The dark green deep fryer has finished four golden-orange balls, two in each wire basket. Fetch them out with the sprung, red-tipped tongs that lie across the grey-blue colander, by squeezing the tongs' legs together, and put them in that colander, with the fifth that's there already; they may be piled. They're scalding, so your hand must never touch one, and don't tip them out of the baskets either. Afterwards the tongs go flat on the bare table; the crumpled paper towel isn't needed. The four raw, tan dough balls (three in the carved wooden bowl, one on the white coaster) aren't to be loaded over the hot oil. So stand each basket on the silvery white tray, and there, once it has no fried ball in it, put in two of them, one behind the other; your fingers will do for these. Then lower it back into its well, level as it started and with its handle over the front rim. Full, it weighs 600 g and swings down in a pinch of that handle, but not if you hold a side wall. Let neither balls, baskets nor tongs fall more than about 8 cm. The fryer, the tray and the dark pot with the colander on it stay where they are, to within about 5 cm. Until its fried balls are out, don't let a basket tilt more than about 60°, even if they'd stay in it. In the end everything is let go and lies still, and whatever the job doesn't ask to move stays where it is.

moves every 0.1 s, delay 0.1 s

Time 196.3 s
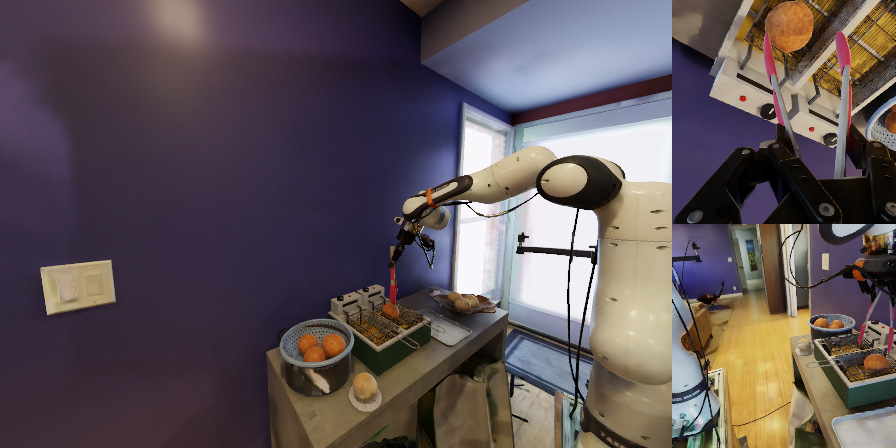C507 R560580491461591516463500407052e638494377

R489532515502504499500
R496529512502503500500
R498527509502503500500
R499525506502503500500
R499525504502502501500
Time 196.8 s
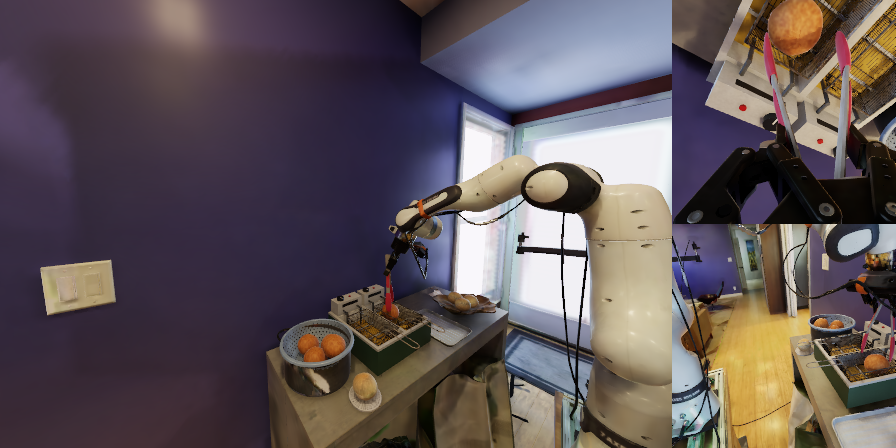C507 R557590494464592517461501408052e634497382

R499527502
R499529501
R499526501
R499522501
R499515502
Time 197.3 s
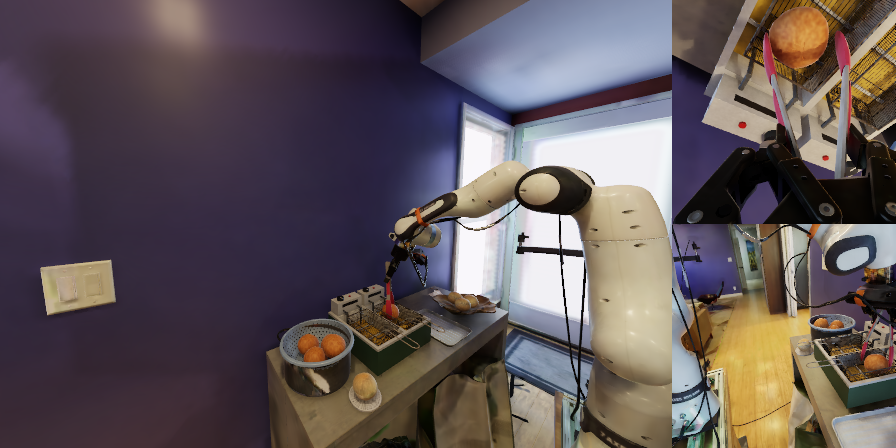C507 R558598494465592517460502408052e632498384

R498509501
R498505501
R498504501
R498504501
R498504501
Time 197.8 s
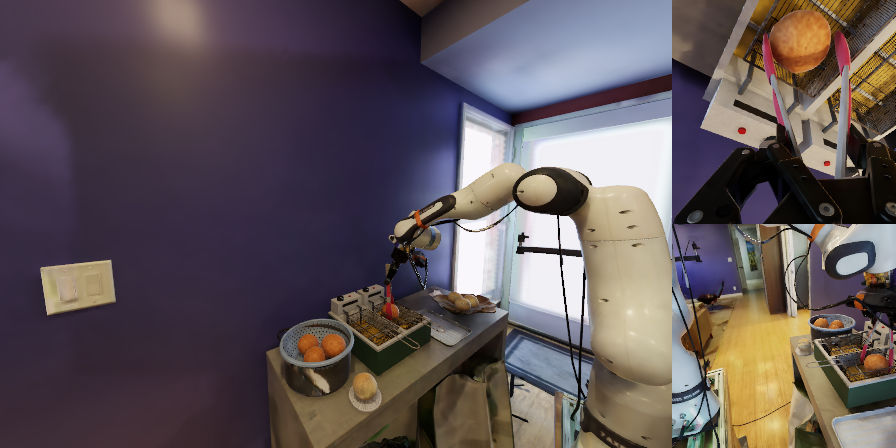C507 R558600494465592517460502408052e632499385

R499504501
R500503500
R501502500
hold
hold
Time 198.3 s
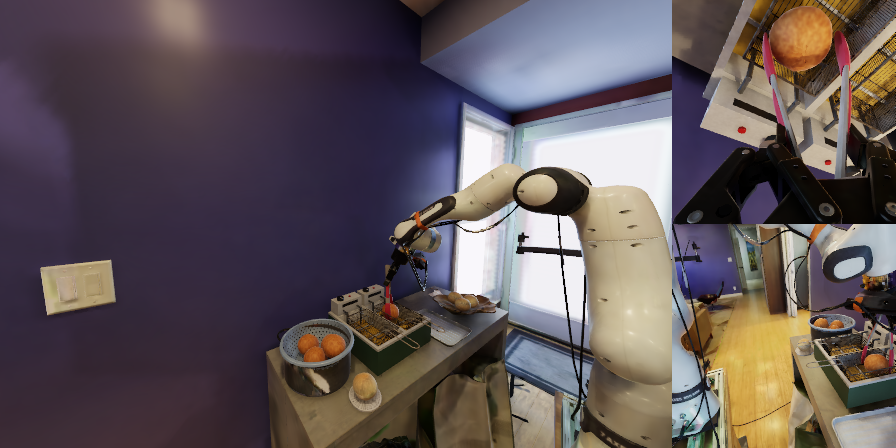C507 R557601494463591519460503408052e632499385

hold
hold
R500500500500500500460
R500500500500500500460
R500500500500500500460
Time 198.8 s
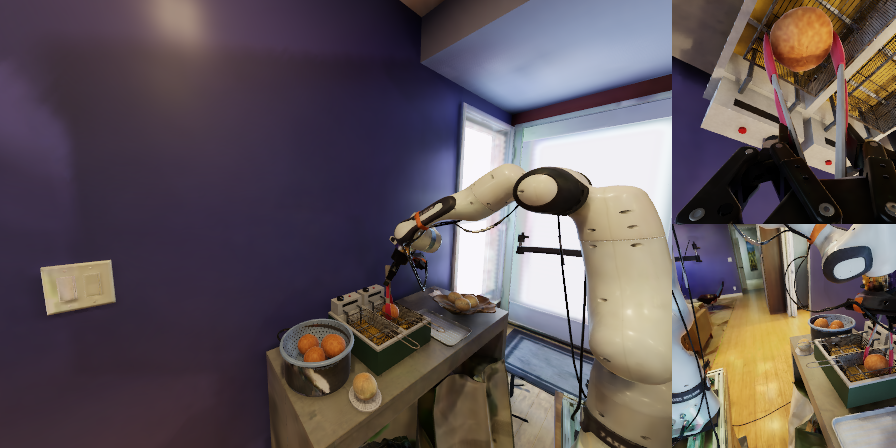C507 R557601494463591519460503408047e632499385

R499500499500500500460
R500500500500500500460
R500500500500500500460
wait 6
R500493500
R500486500
R500466500
R500446500
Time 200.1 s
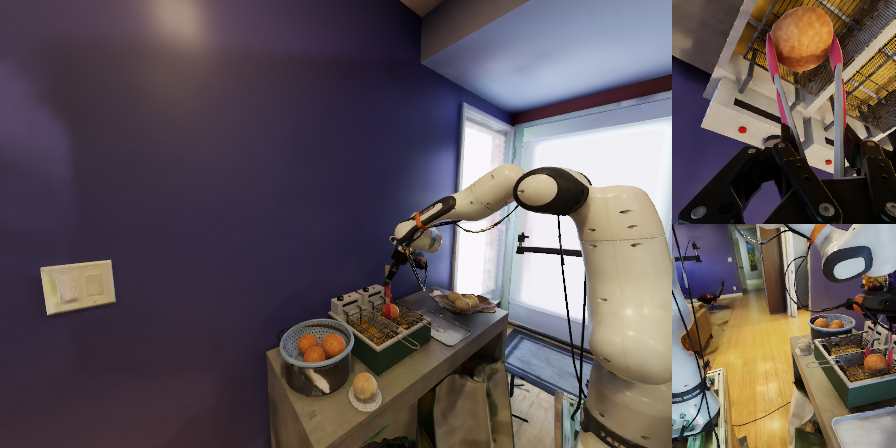C507 R557600494463591519460503408045e633498384

R497428497
R497419494
R487431483
R476447473498501497490
R457471458498500497490
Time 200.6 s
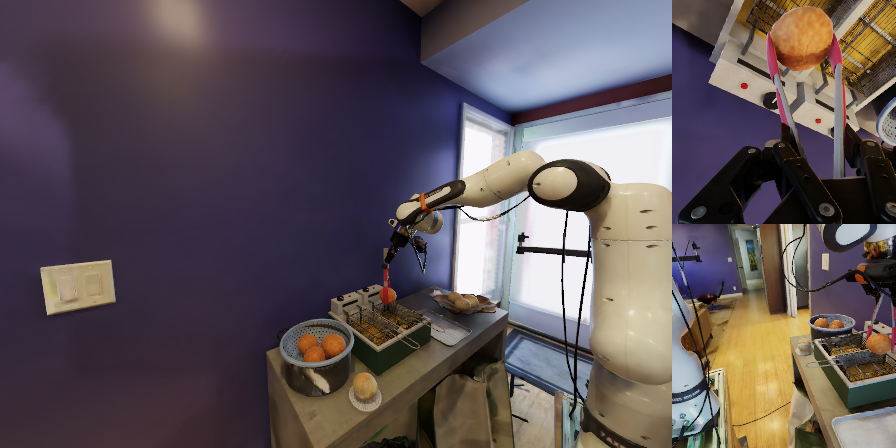C507 R554579493461590519461503408045e635495379

R441487447497500497490
R436496444497500497490
R438499445498500497490
R451499456
R461499467500501498490
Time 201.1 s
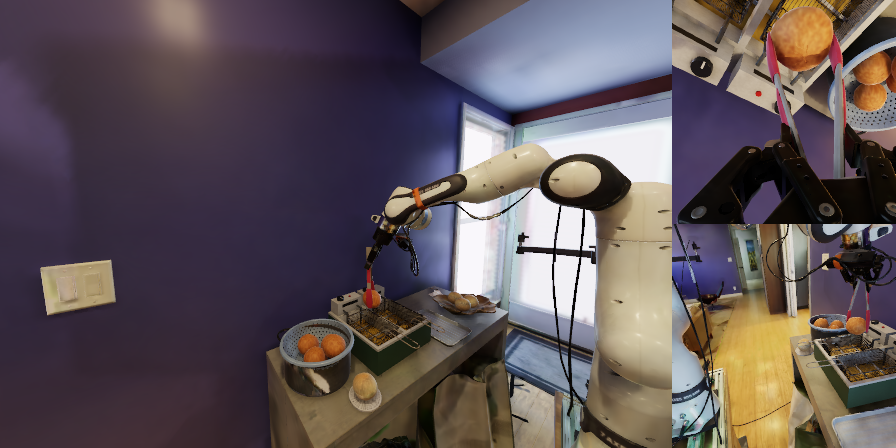C507 R530575472461591515465500406045e633494374

R475499482
R483498492502503499490
R492498501502503499490
R496497505502503499490
R499496507502503499490
